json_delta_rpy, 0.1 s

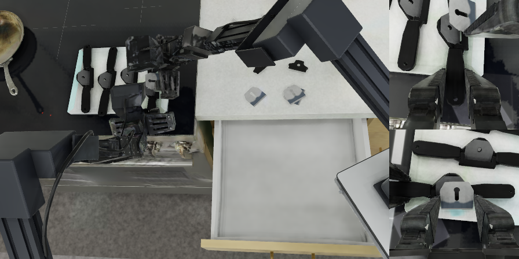R 507 19 54, 36 49 -79, 91 -37 19, 44. L 447 64 27, 67 -28 -69, -38 -93 0, 24. Camera 2 3 850, 39 -2 -92, -42 -90 -16

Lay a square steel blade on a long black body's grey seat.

{"right": {"grip": 0.62}, "left": {"grip": 0.19}}
